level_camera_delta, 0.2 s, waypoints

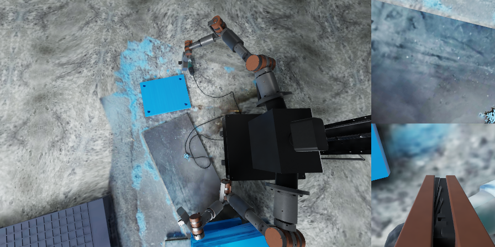R -19 1363 868, -17 96 22, 1 -23 97, 0. L -14 1137 -378, -30 96 1, -59 -19 78, 72. Camera 1497, 0 98 21, 100 0 0

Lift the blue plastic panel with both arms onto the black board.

R497500498500495499500 L500500500500500500499
